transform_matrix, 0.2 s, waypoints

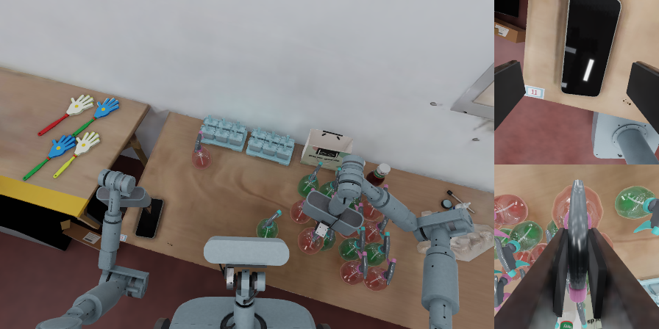R 361 -233 315, -1 0 -100, 47 88 0, 14. L 456 414 133, 2 -1 -100, 2 -100 1, 88. Camera 74 8 1336, 44 0 -90, 3 -100 2
right matrix: -0.883 0.470 -0.009 0.361 0.470 0.883 0.000 -0.233 0.008 -0.004 -1.000 0.315; gripper: 0.014
left matrix: 0.999 0.024 0.021 0.456 0.025 -1.000 -0.013 0.414 0.020 0.013 -1.000 0.133; gripper: 0.088

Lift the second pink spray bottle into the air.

right matrix: -0.798 0.603 -0.001 0.386 0.603 0.798 0.001 -0.215 0.002 0.000 -1.000 0.335; gripper: 0.000
left matrix: 1.000 0.024 0.020 0.456 0.025 -1.000 -0.013 0.414 0.019 0.013 -1.000 0.133
